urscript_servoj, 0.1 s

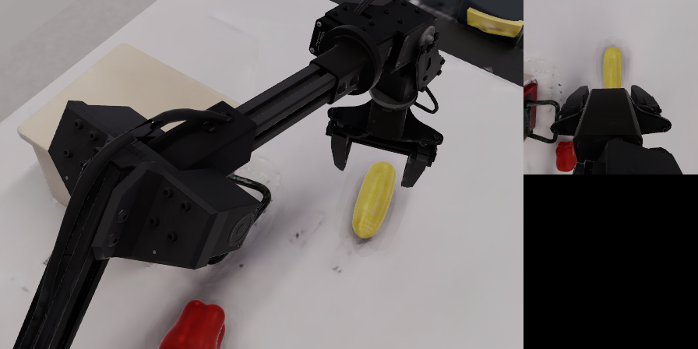R joints -2 40 -28 0 75 -24, 441 -22 89, 1 0 -100, 30 -95 1, 51. Camera 55 -185 615, 47 36 -80, 61 -79 0
servoj([-0.0375, 0.7049, -0.4812, 0.0074, 1.3174, -0.4131])
rq_move(2)

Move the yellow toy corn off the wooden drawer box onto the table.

halt
